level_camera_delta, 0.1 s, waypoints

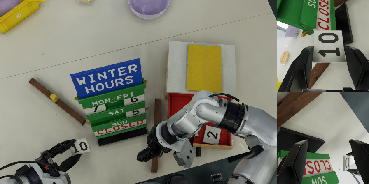R 17 843 126, -50 84 -22, -43 -46 -77, 57. L -161 844 126, 73 34 59, 17 75 -64, 42. Camera 939, 0 95 31, 100 0 0

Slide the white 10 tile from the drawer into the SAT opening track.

R500500500500500499501 L489468524541491500458
